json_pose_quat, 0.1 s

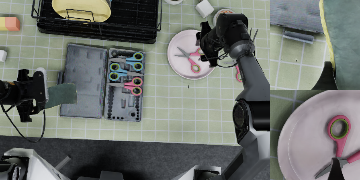R 425 -257 67, 3 1 -100, -97 -26 -3, 46. L 217 236 97, 5 -34 -94, -98 -19 2, 53. Camera 144 17 864, 16 -7 -98, 8 -99 9
{"right": {"position": [0.425, -0.257, 0.067], "rotation": [0.012, -0.792, 0.610, -0.010], "gripper": 0.046}, "left": {"position": [0.217, 0.236, 0.097], "rotation": [0.119, 0.759, -0.626, 0.131], "gripper": 0.053}}

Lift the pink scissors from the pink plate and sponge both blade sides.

{"right": {"position": [0.431, -0.274, 0.064], "rotation": [0.009, -0.726, 0.688, -0.007], "gripper": 0.047}, "left": {"gripper": 0.013}}
